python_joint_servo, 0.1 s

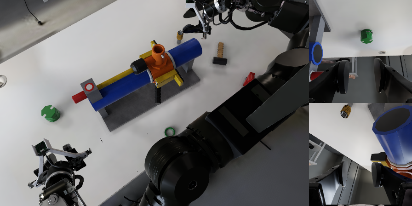R joints 50 61 -53 98 60 22 -47, 382 -205 235, 55 44 -71, -77 60 -23, 49. L joints 41 -54 -45 116 -63 -7 54, 229 367 221, 71 -4 -71, 6 100 0, 38. Camera -6 206 852, 30 -21 -93, -58 -82 0
right.servo_j([0.874, 1.063, -0.917, 1.706, 1.051, 0.389, -0.821])
right.gripper.move(0.049)
left.servo_j([0.717, -0.943, -0.789, 2.030, -1.100, -0.121, 0.943])
left.gripper.move(0.038)

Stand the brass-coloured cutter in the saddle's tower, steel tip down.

right.servo_j([0.827, 1.006, -0.922, 1.400, 1.041, 0.482, -0.684])
left.gripper.move(0.039)
